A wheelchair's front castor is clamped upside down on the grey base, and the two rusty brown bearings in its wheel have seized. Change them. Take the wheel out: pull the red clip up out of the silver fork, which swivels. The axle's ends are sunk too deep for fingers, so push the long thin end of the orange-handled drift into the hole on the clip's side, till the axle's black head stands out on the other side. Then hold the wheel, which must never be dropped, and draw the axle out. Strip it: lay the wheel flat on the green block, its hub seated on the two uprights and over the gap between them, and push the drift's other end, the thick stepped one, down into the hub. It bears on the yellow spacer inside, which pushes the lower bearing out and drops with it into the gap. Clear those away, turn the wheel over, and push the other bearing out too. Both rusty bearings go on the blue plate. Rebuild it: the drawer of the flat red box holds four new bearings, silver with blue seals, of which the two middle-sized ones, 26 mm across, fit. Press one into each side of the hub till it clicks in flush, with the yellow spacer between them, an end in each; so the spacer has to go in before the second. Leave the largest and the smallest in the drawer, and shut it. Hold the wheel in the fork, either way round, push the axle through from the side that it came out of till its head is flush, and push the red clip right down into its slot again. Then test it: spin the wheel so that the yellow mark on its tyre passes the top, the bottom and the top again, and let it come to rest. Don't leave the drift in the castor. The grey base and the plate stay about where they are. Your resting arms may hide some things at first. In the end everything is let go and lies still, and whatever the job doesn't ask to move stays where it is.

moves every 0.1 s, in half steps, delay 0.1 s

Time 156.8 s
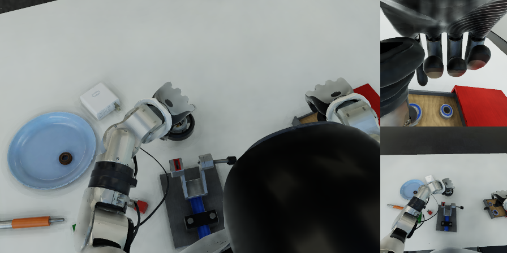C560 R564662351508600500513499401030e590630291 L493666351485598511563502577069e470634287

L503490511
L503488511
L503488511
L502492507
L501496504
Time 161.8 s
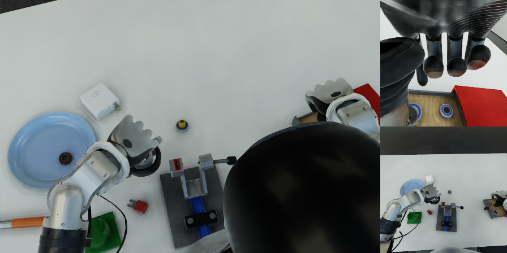C560 R564662351508600500513499401031e590630291 L477659329484598514560498580069e457637264

L454490429498496499490
L472488453
L469486454
L464488444501498498490
L453490431
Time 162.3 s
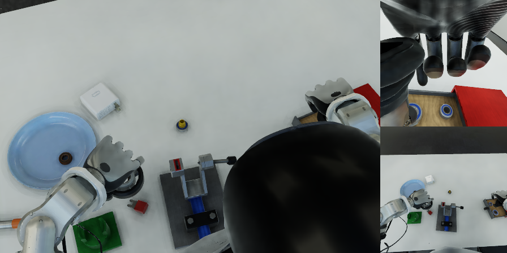C560 R564662351508600500513499401031e590630291 L469657317484598513559499581069e454634252

L469488454
L469488456500498500490
L468490452
L463492446
L469490456500498500490
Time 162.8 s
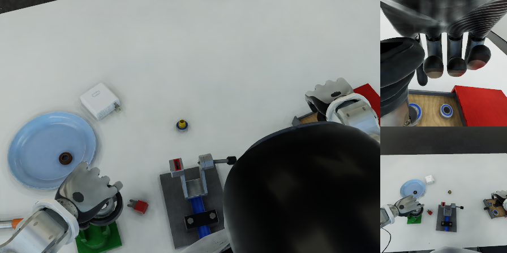C560 R564662351508600500513499401031e590630291 L461656305484598512557499582069e452629240

L476494466
L482506476
L486514482
L486518484
L490520485
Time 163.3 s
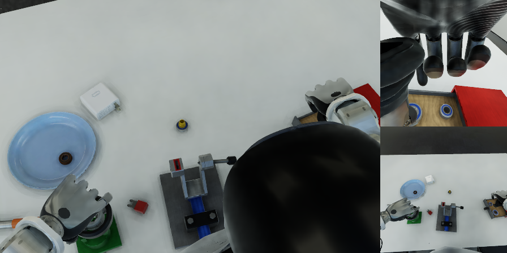C560 R564662351508600500513499401031e590630291 L458656300484598514558498582069e454627236

L491520487
L493522488496496501490
L495522488494496500490
L497524489494498500490
L495518488
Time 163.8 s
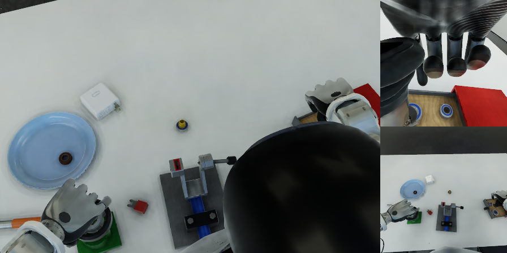C560 R564662351508600500513499401031e590630291 L458659300484598514557498582069e455629235

L497512489
L497506489
L497506489
L497506489
L497506489
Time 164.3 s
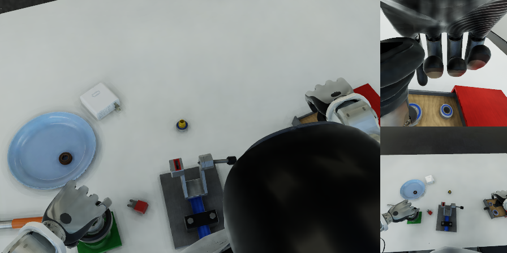C560 R564662351508600500513499401031e590630291 L457660300483598513557499582069e455629235

L496504493
L495502495
L497502495
L499502496
hold
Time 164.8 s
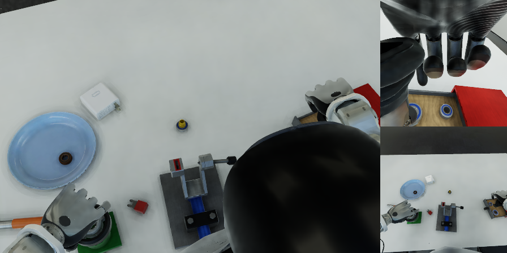C560 R564662351508600500513499401031e590630291 L457661299483598511556500583069e455629235

hold
hold
L499498502502500501514
hold
L499498502502500501512
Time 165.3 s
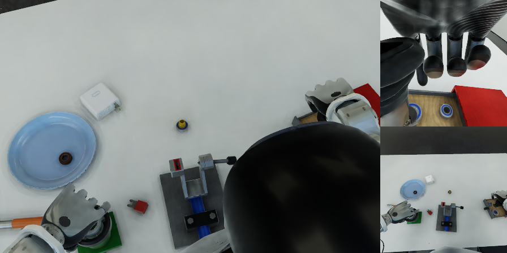C560 R564662351508600500513499401031e590630291 L457661299483598511556500583073e455629235

L500500500500500500507
hold
hold
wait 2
L500478500
L500456500
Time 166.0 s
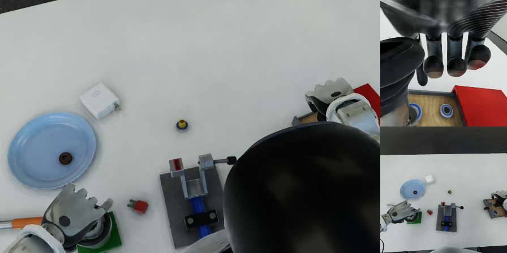C560 R564662351508600500513499401031e590630291 L457660299483598512556500583080e455629235

L491454504501492498496
L479466507501482496500
L447500510501460496485
L423524514501444496486
L404542515499434498481
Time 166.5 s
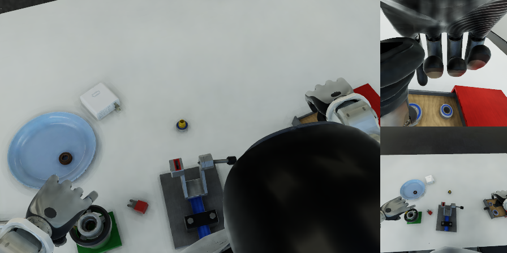C560 R564662351508600500513499401031e590630291 L451655300483598510544499590069e453626235

L403548514496434499486
L403552512496434499481
L403552512497432497486
L436534505496456499495
L471518498496480501500
